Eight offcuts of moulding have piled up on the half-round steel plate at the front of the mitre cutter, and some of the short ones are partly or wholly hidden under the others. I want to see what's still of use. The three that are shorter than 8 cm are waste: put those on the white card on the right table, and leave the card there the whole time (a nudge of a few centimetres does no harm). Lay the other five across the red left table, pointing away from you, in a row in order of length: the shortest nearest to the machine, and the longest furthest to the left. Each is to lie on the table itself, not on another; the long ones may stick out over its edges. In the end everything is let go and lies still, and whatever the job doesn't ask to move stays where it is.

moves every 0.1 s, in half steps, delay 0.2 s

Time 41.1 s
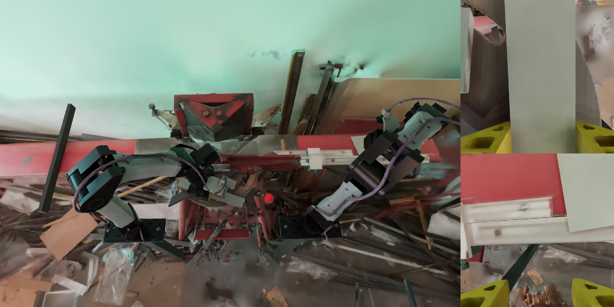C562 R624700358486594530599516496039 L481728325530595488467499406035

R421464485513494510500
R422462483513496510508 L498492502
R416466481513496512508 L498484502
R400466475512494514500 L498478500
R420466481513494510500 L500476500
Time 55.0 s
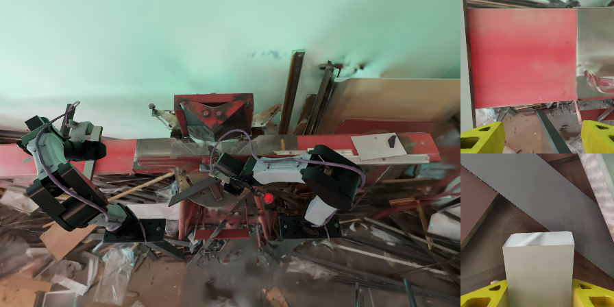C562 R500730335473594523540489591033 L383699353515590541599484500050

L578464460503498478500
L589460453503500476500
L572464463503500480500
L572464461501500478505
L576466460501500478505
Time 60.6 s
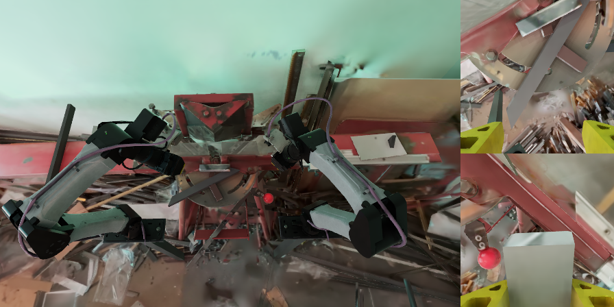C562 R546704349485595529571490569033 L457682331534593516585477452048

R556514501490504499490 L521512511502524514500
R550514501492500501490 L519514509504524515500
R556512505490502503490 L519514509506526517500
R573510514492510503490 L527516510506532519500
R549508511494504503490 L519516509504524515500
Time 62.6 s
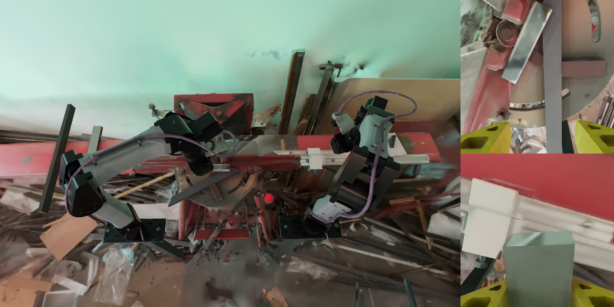C562 R602706362498597522595495531033 L478693339513598515543508410041

R553516513497510506490 L515530512510526513500
R550518515497508506490 L512532514510526513500
R558518518495510505490 L510540515512528514500
R578520523495514505490 L510550515512532518500
R555522511495510507490 L503546508508526517500
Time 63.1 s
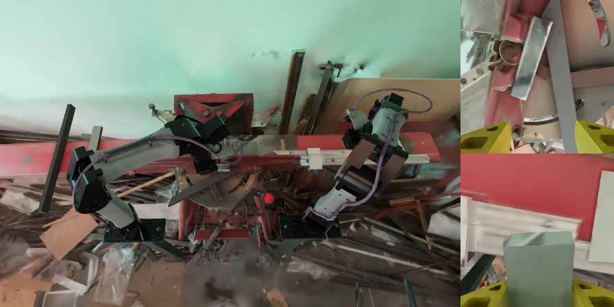C562 R614707366499598522598496522033 L482696341512597520530516406041

R552524507493510507490 L499552510508526517500
R555524509493512507490 L496554512510526515500
R575528516493514507490 L498564512512530516500
R554530507493512507490 L497554508508524515500
R552536505493512509490 L497546508506520513500
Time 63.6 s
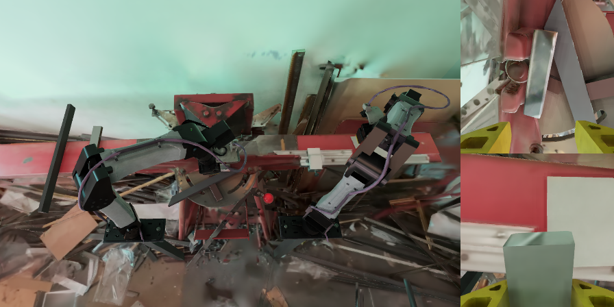C562 R629708371501598522599496512033 L485702344511596525514524404041

R554538505491514509490 L495540507507516511500
R573544514493516507490 L491546507505516511500
R552542503493514507490 L488542502502512512500
R543554498491514509490 L488534500501508510500
R538560501491512509490 L486526498499504510500
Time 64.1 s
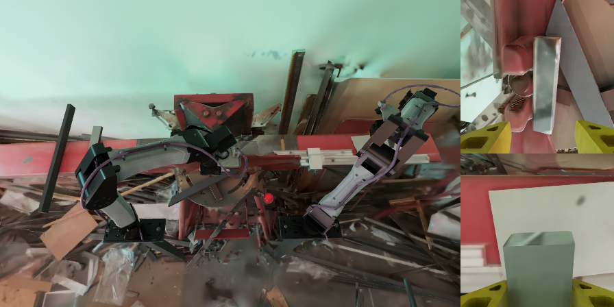C562 R644713375503598520600497502033 L487708346512595529502529404041

R546564506493514507490 L484524496499504510500
R533558498493512507490 L483524494497502510500
R519556494493510507490 L483524494496502512500
R511552495495508505490 L485520494497502510500
R510552499497506504490 L488514496497500508500
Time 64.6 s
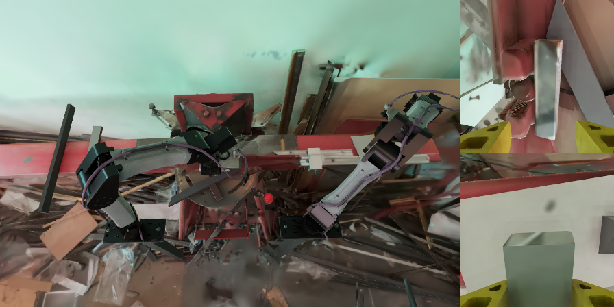C562 R650720376501598518600499496033 L487709346512595530501530405041

R508552497497506504490 L490508497
R503552492496504503490 L492504497
R500554488495502505490 L494502497
R496558485493502507490 L496502497
R494556485493502507490
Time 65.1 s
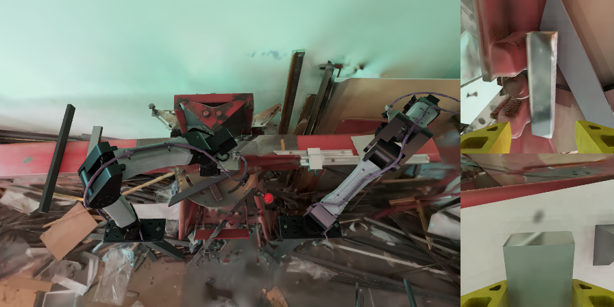C562 R652723378503598519600498493033 L485711346509595529499529404041

R494556485493502507490
R494554485493502507490
R494550485493502507514
R494546485493500507514
R492542485493500509513
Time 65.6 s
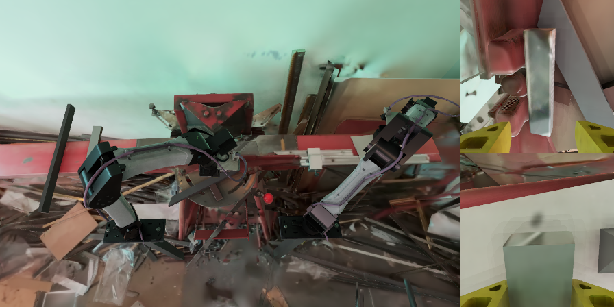C562 R653726378504598519600498493033 L485712346508596528499529404041

R492540485493500509500
R490540485493500509500
R492538485493500507500
R492530485495500507500
R493520489
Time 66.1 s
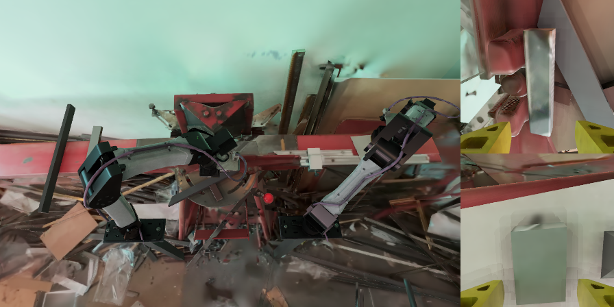C562 R653728378503598518600499493046 L485712346508596528499528404041

R497508496
hold
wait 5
R498480502 L501518506502500500493
R498460502 L502536512502500500493
R498436502 L505560521
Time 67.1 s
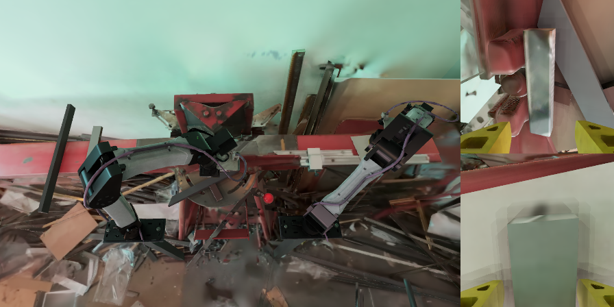C562 R652732376500599516600501492046 L485712346508596528499528404040

R501410504 L510570528
R492396501506500499500 L512558532505500495500
R477392493506500503500 L514544530505500493500
R454394482507498505500 L517524526505502491500
R440394478509498505500 L515514522505502493500
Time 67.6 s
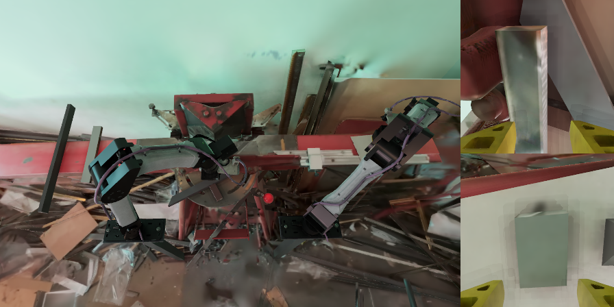C562 R652725376499599515600502492046 L484724347504596527499527404035

R444410480510498503500 L512508516505502495500
R433426473507498505500 L507506511503500496495
R427440472507500507500 L503504506501500496495
R415442469507498509500 L503500506
R432444479509498507500 L501502504
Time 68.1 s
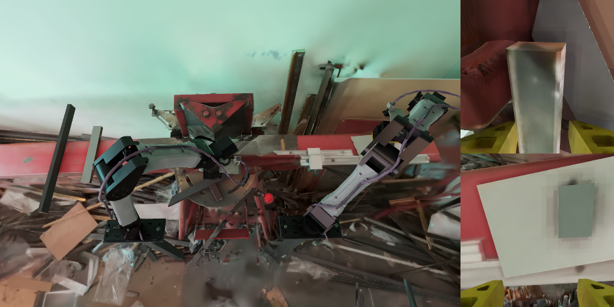C562 R642711370495598518600507493046 L486727350507595529499529404031

R432442481511500506500 L503500504
R427446476511500508500 L501500504
R413448470509500509500
R430450481509500507500
R430452479509502507500 L502500500500500500469
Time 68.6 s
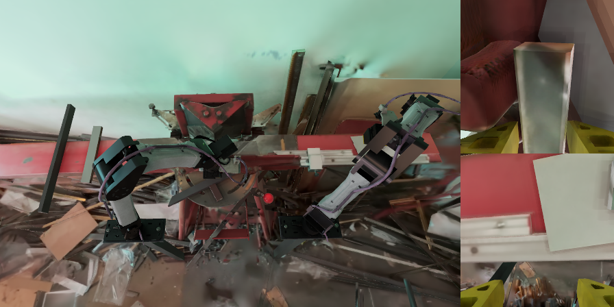C562 R630706365489597521599512496046 L486727350508595529499529404031

R425456474509502509500 L502500500500500500469
R412456466509502511500 L500500500500500500473
R427456476509500509500 L502500500500500500473
R427456476511500510505 L502500500500500500473
R423462474511500512505
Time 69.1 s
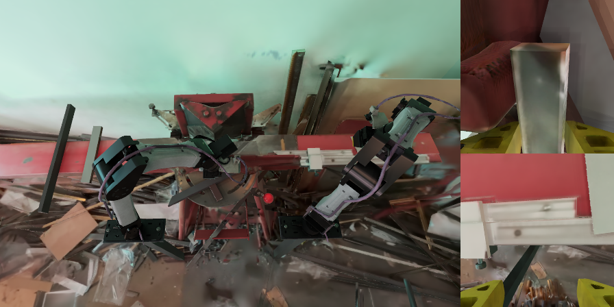C562 R616700360485596525599517498046 L486727351508595529499529404027

R410462466508500513500
R427462474509502511500
R427460474509502511500
R421464469508502513500
R408464463508500515500
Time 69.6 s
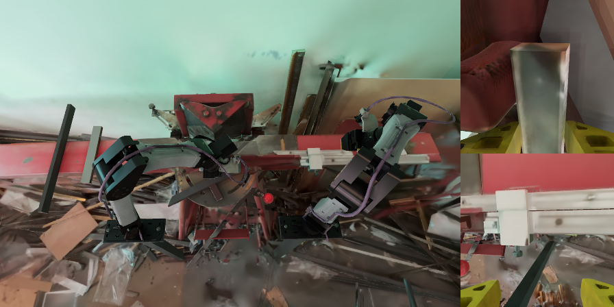C562 R603694355479593530598521501050 L486727351508595529499529404027

R423466470506500513500
R425466470506500513500 L500492498
R422468467506502513500 L501486496
R410466462506500515500 L501478494
R426468468506502513500 L501478494
